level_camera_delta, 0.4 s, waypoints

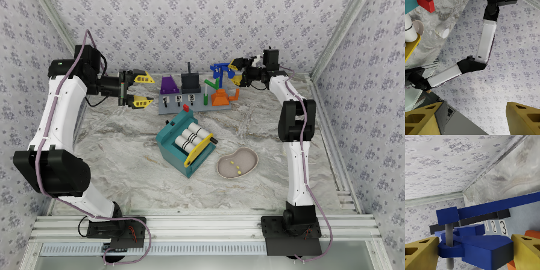R 126 719 747, -85 32 42, 26 95 -19, 59. L -161 502 447, 94 31 14, 19 -81 56, 49. Camera 855, -1 86 50, 100 1 0

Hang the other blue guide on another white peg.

R500499501501500500515 L500500500500500500501
